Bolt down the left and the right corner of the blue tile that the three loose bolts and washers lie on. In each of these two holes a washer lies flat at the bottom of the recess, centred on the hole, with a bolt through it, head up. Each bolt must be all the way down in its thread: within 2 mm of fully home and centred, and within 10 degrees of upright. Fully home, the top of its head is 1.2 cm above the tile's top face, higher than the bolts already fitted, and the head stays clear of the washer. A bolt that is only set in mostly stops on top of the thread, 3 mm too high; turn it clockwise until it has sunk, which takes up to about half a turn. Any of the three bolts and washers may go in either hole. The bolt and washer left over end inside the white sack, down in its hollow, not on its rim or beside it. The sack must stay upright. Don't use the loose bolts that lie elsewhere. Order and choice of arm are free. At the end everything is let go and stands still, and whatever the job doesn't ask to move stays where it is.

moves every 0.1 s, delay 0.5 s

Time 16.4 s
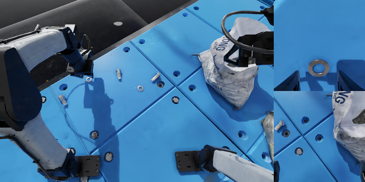C566 R570570305495589545600504503098 L438637331500600500600500500046

L500514496495499500500
L500514497496499500500
L500511497497499500500
L500506498
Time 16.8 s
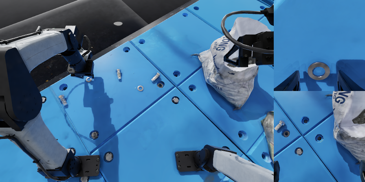C566 R570570305495589545600504503098 L438638331500600501600500500046

L500503499
L500502500
hold
hold
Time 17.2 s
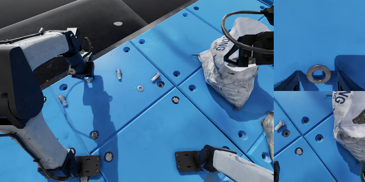C566 R570570305495589545600504503098 L438641330500600498600500500046

L500501500499500500476
L500501500499500500476
L500501500500500500488
L500501500500500501495
L500501500499500501495
L499501500499500501495
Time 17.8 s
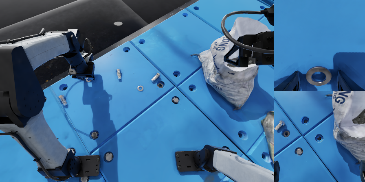C566 R570570305495589544600504503098 L438641330500600497600500501035

L497493499500500500505
L495485499
L483468495
L471451494
L451451493506501501500
L439455493510503501500
L438467489509504501500
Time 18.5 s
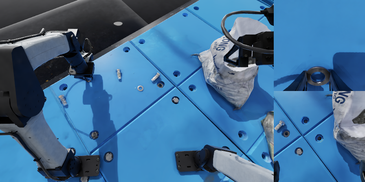C566 R570570305495589544600504503098 L438641329500600496600500501029

L443479483506506501500
L463490485503507501500
L479496489503508501500
L491494495503507502500
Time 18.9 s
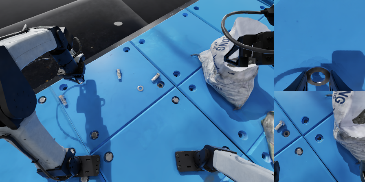C566 R570570305495589544600504503098 L424633324501600492600499506029

L497491498504506502500
L499488500504504502500
L499487501504503502500
L499486501504503502500
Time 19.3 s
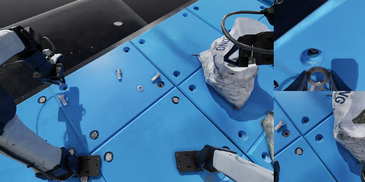C566 R570570305495589544600504503098 L408633319502600493600498506029

L498486501504503502500
L499488501504502502500
L499491501503501501500
L500496500
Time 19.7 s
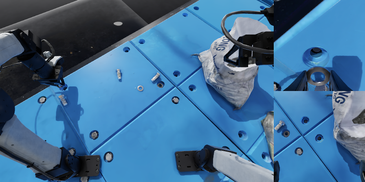C566 R570570305495589544600504503098 L408634318502600493600498503029

L500500500
hold
hold
L500509500
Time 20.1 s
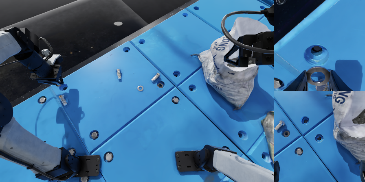C566 R570570305495589544600504503098 L408630319501600497600499501029

L500516501
L500515500
L500516499
L500517499
L501519498497500499500
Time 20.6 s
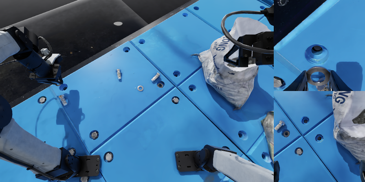C566 R570570305495589544600504503098 L408631319501600498600499501029

L501517498497500499500
L501518498496500499500
L501520497496500499500
L501522497496500499500
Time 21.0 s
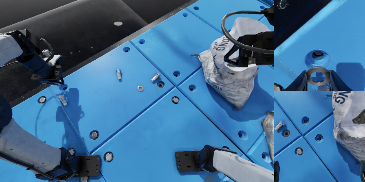C566 R570570305495589544600504503098 L408633320500600500600500501029

L501521496496500499500
L501517496496500498500
L501514496496500498500
L501513497496500499500
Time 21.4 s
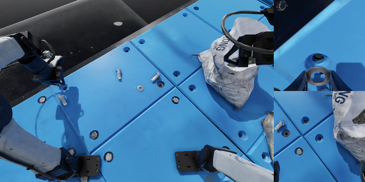C566 R570570305495589544600504503098 L408635320500600501600500501029

L501513497496500499500
L501513497496500499500
L501510498497500499500
L500505499
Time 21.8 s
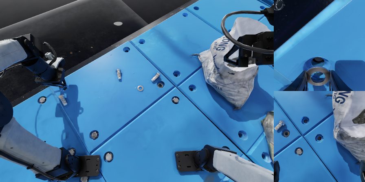C566 R570570305495589544600504503098 L408637320500600500600500501029

hold
hold
hold
L500500500500500500514
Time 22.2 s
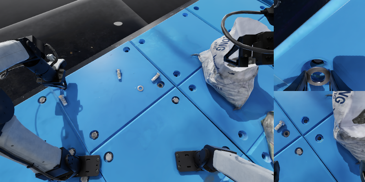C566 R570570305495589544600504503098 L408640319501600497600499501029

L500500500500500500512
L500500501500500500506
hold
hold
hold
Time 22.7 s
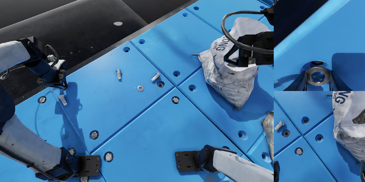C566 R570570305495589544600504503098 L408641319501600497600499501033

hold
hold
hold
hold
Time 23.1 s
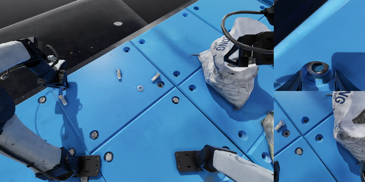C566 R570570305495589544600504503098 L408641319501600497600499501040

L500493501
L500487501
L499471500500497500500
L499455500501495501500
L500455491501478501505
L501460480500462502505
L502469474499454502506
L502479471498452501500
L503492473497461499500
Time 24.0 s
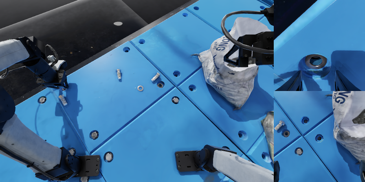C566 R570570305495589544600504503098 L409637317503600491600497501040

L504499479497469499500
L505499487499480499500
L505496493501488499500
L503493496502493499500
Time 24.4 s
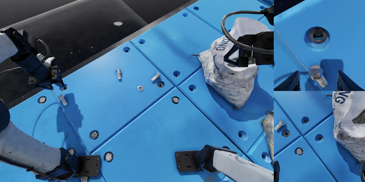C566 R570570305495589544600504503098 L409628311504599491593500536047

L503491497502495499500
L502491497502496500500
L502491498503497500500
L501493498502498500500
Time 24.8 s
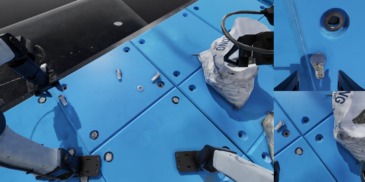C566 R570570305495589544600504503098 L409630305506599487583502556047

L501497498
L501500498
L501501498
hold
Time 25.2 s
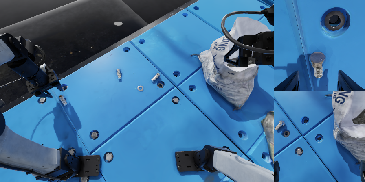C566 R570570305495589544600504503098 L409629305507599488581501558047

hold
hold
L501508498494500495500
L501516496488500491500
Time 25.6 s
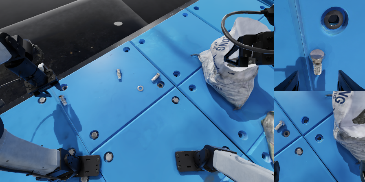C566 R570570305495589544600504503098 L410628305507599490581501559047

L500524499484500488500
L499529504484501487500
L499525506488502489500
L498521508492503491500
L498514508496503494500
L498511508498502496500
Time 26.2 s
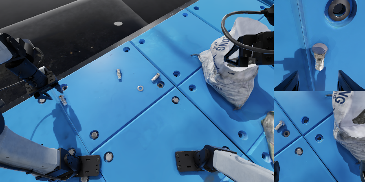C566 R570570305495589544600504503098 L410631302515596478579502561047

L499507506499502497500
L498506506499502498500
L498505505
L498505505
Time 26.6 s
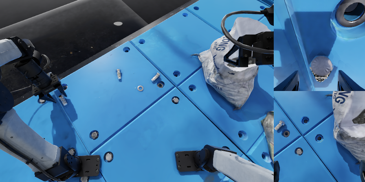C566 R570570305495589544600504503098 L411638302524591465580502560047

L498505505
L498505505
L499505504
L499503502
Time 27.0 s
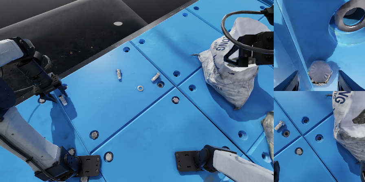C566 R570570305495589544600504503098 L411639302525590465580501560047

hold
hold
hold
hold
